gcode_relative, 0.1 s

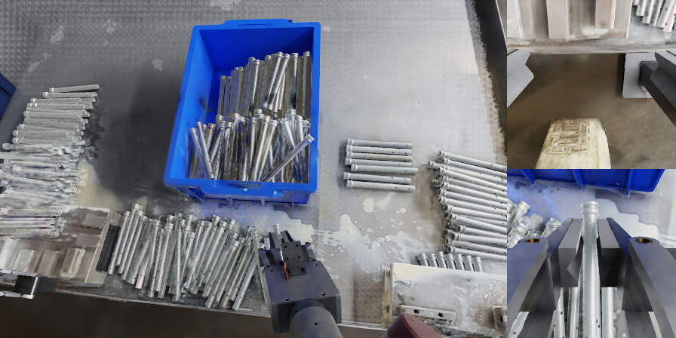R 434 84 68, 54 25 -80, 25 -96 -14, 10. L 318 467 147, 2 -1 -100, -1 -100 1, 82. Camera 338 45 650, 36 16 -92, 12 -98 -12

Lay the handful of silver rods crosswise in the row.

T1 G91 G1 X2.9 Y-7.2 Z3.3 A-1.1 B0.0 C2.8 S0.0
